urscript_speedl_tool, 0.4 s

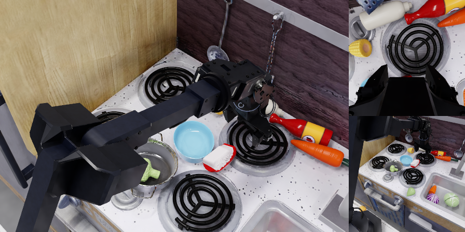R 118 584 449, 12 97 22, 66 9 -75, 56. Camera 653, 0 78 63, 100 0 0

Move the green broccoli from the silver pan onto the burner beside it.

speedl(in_tool([-0.090, -0.051, -0.118, -0.08, -0.14, 0.35]), a=5)
rq_move(0)
